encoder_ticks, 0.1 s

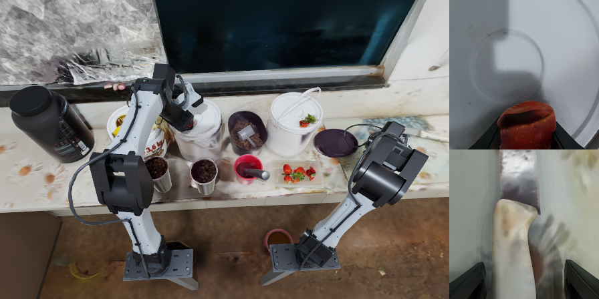R joints -43 113 68 -15 20 30, 294 -583 28, 11 -57 -81, -98 -20 1, 58. L joints -8 105 101 -67 14 35, 407 129 189, 28 -29 -91, -71 -70 0, 31. Camera -119 21 836, 54 -2 -84, -5 -100 -1
1559,3334,2826,1875,2277,2384,58,1956,3246,3202,1289,2212,2442,31

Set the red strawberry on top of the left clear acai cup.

1559,3309,2848,1826,2277,2385,58,1957,3245,3201,1292,2210,2439,29
